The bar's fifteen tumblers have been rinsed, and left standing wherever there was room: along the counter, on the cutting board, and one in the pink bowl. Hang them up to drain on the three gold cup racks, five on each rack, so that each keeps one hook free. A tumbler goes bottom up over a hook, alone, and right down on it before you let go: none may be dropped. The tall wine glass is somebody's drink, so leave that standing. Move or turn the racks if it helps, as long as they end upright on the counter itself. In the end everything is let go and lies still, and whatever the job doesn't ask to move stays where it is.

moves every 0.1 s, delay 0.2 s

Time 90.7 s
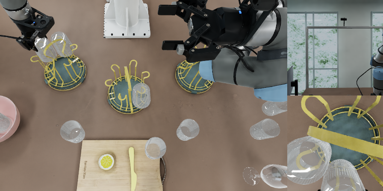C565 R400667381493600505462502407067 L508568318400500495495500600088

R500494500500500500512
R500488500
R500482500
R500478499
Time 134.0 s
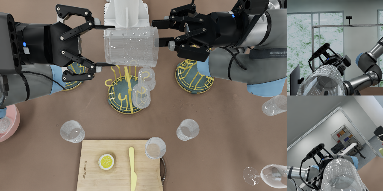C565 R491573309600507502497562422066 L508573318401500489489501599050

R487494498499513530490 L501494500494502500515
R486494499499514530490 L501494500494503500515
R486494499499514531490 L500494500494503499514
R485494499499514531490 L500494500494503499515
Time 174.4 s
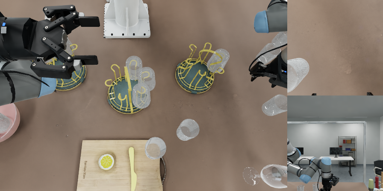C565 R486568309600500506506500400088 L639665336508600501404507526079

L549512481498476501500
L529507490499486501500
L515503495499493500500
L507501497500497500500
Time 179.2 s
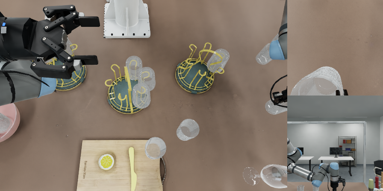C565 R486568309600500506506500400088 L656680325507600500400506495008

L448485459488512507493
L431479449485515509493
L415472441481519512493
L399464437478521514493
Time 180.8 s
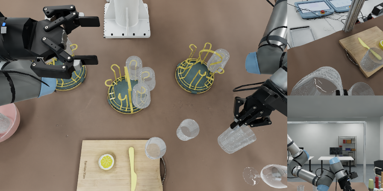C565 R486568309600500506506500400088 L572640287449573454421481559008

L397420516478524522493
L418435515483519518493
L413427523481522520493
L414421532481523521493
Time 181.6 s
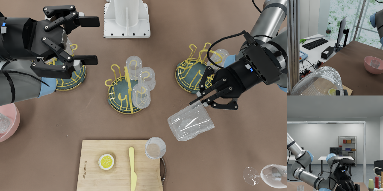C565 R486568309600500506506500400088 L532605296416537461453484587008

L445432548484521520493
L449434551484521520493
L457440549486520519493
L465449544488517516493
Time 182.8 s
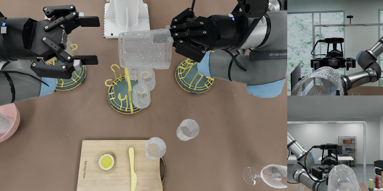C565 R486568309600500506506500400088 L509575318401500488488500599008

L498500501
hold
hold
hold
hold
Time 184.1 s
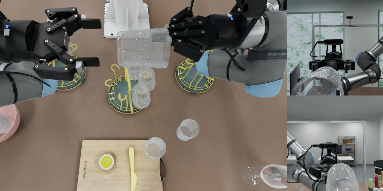C565 R487570309600500505505500400088 L508575318401500488488500599008

R516514501
R517510501
R519506501
R519503501
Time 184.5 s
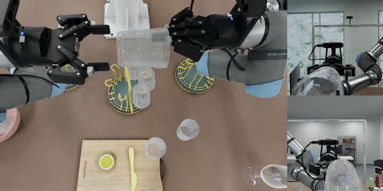C565 R491574309600500506505500400088 L508575318401500488488500599008

R519501501
R516500501500500500460
R514500501500500500460
R511500501500500500460
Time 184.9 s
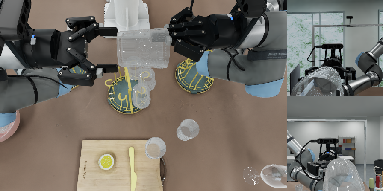C565 R495575309600500505505500400088 L508575318401500488488500599008

R508500501
R507500501500500500460
R506500502500500500460
R505499503500500500460 L500499499500500500536
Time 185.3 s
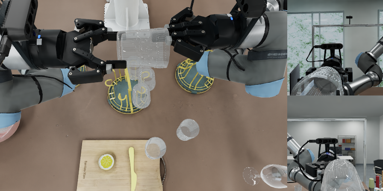C565 R497575308600500505505500400067 L508575318401500488488500599008

R504499503500500500460 L499498500500500500536
R504498503 L499497500500500500536
R503498503 L498497500500500500536
R495498501 L499497501500500500524
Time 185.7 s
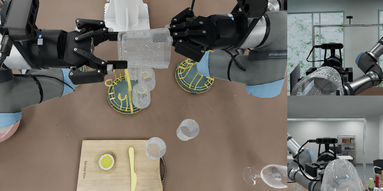C565 R498575309600501505505500400067 L509575318401500488488500599028

R489498500 L499496501500501500508
R484498500 L499497501
R480498499 L499497501
R479498499 L499498501
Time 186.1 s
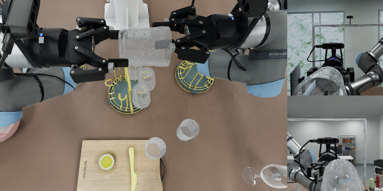C565 R497574309600500505505500400067 L509574318401500488488500599044

R481498499
R483497499499503507490 L500497500502500501507
R486496499499507514490 L500496500505501501507
R488495498499510521490 L500495500507501501515
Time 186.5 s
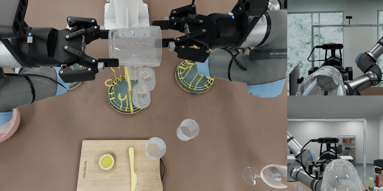C565 R492574309600502504504500400067 L508574318401500489489499599044

R489494498499512526490 L500494500508502501515
R488494499499513529490 L500494500509502500516
R488494499499513530490 L500494500509502500515
R487494500499513530490 L500493500510502500515
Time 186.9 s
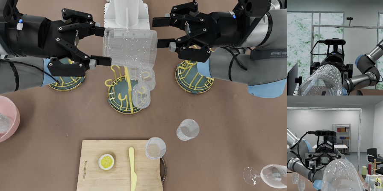C565 R489573308597522495495499400067 L508572318400500490490493599059

R487494500499513531490 L500493500510502501514
R487494500499513531490 L500493500510502501515
R487494500499514531490 L500493500510503501515
R486494500499514531490 L500493500510503501516
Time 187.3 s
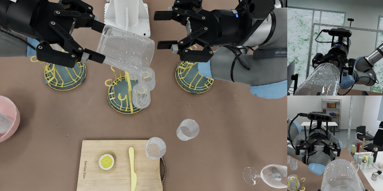C565 R487571308589543485486496401067 L508570318400500492492486599072

R486494501499514531490 L500493500510503501515
R489495501499510523490 L500495500507502500508
R492495502499506516490 L501497500505501500507
R495497502499503509490
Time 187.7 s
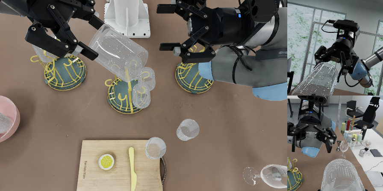C565 R485570307573564475476490403067 L508569319400500495495477597087

R497498501499501504490
hold
hold
hold
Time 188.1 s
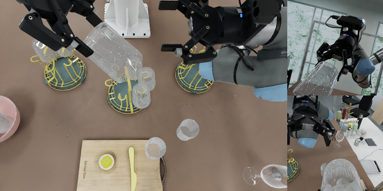C565 R483570307567569473474487404067 L508568318400500495495475597088

hold
hold
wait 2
R497513506503503502490
R487542522510508508490
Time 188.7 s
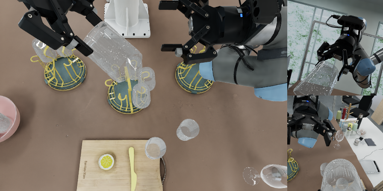C565 R483569307567569473474487404067 L508568319400500495495475597088

R475570539517512514490
R471579545518513515490
R475564538515510513490
R482543526510506509490
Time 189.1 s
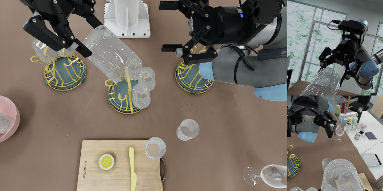C565 R479582314559577475468494406067 L508568318400500495495475597088

R489525516506503505490
R494513508503502503490
R497508505
R499505503
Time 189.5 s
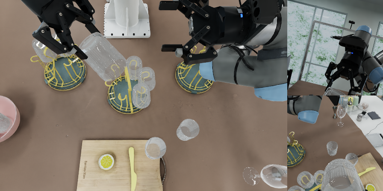C565 R476589319554581477464498407067 L508568318400500495495475597088

R499504502
R500502501
hold
hold
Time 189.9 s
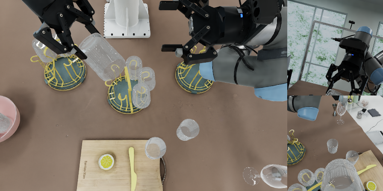C565 R475590319553582478463498407067 L508568318400500495495475597088

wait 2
R502502500501500500490
R506511503503502503490
R511524508507504507490
R516539516511507512490
R519553526514509517490
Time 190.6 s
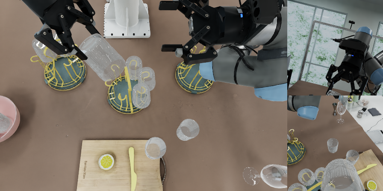C565 R476592320552583478463499407067 L508568318400500495495475597088

R519563537517511523490
R517568548519511527490
R513568559519511530490
R507564567519510532490
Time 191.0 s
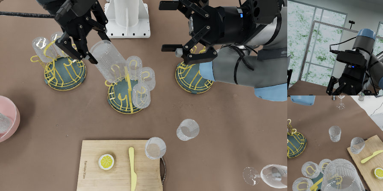C565 R480605326537592486455504411067 L508568318400500495495475597088

R501556570517508532490
R497545568515506530490
R494534561512504526490
R494522547509503519490
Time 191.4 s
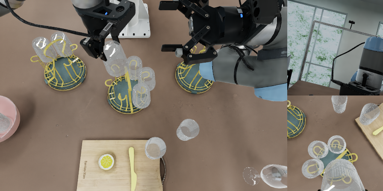C565 R482620342511599498447504415067 L508568318400500495495475597088

R495513531506502513490
R497507518503501507490
R499503510502500504490
R500501505
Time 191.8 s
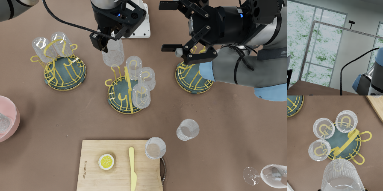C565 R480626352495600505445502417067 L508568318400500495495475597088

R500500502
hold
hold
hold
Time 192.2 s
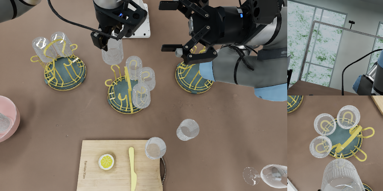C565 R480626354494600506445502417067 L508568318400500495495475597088

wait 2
R500506501
R499512502
R498518502
R496522502
R496524502
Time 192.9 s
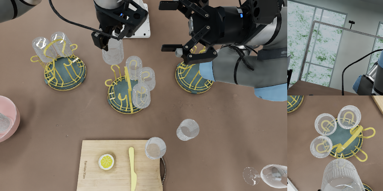C565 R480628354494600506445502416067 L508568318400500495495475597088

R497525501
R498526501
R498526500
R499527500
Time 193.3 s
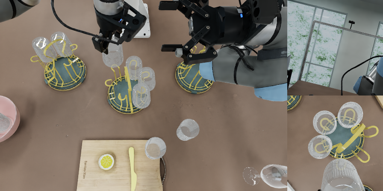C565 R480633354494600506445502416067 L508568318400500495495475597088

R499527500
R499527500
R499521500
R498520500
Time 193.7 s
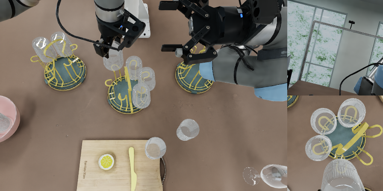C565 R480639354494600506445502416067 L508568318400500495495475597088

R498521500
R498523500
R499524500
R499525500
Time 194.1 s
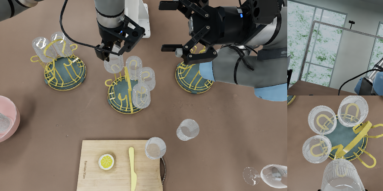C565 R480644354494600506445502416067 L508568318400500495495475597088

R499526500
R499526500
R499521500
R499521500
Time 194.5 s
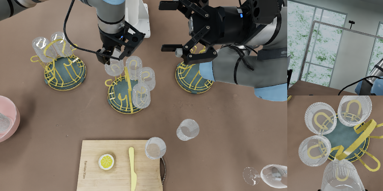C565 R480649354494600506445502416067 L508568318400500495495475597088

R499521500
R498523500
R498524500
R498525500
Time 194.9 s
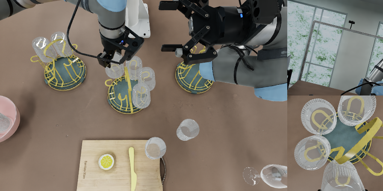C565 R480655354494600506445502416067 L508568318400500495495475597088

R498526500
R499526500
R499521500
R499518500
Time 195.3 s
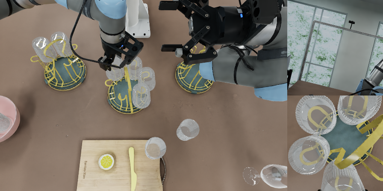C565 R480660354494600506445502416067 L508568318400500495495475597088

R498516500
R498513500
R498512500
R499509500
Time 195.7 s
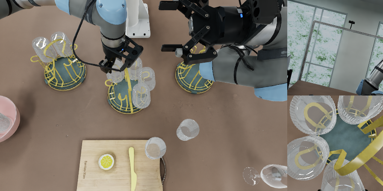C565 R480664354494600506445502416067 L508568318400500495495475597088

R499508500
R499506500500501501514
R499505500500501501512
R498503500500501501512
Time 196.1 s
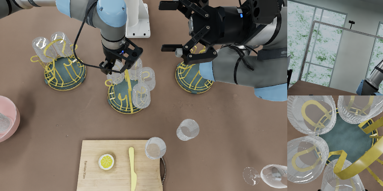C565 R480666354494600506445502416067 L508568318400500495495475597088

R499501500500500500512
R499495500500500500512
R499488500
R499482500
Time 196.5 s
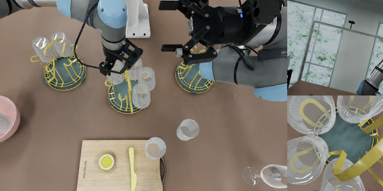C565 R480666354493600506445501417079 L508568318400500495495475597088

R500477499
R499475498
R499475498
R499474498
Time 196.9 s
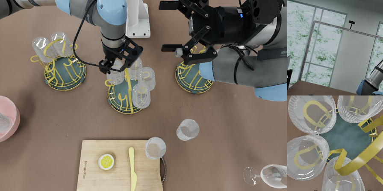C565 R480662355493600506445502417079 L508568318400500495495475597088

R500474499
R500474499
R500474499
R500474499
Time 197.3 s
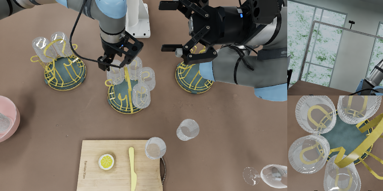C565 R480657355493600506445502417079 L508568318400500495495475597088

R499474499
R499480499
R499485498
R499491498
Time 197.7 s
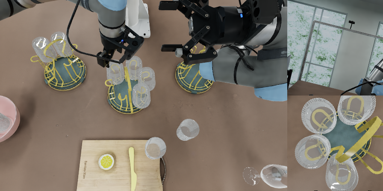C565 R480651355493600506445502417079 L508568318400500495495475597088

R500495498
R500497499
R500498499
R500498499
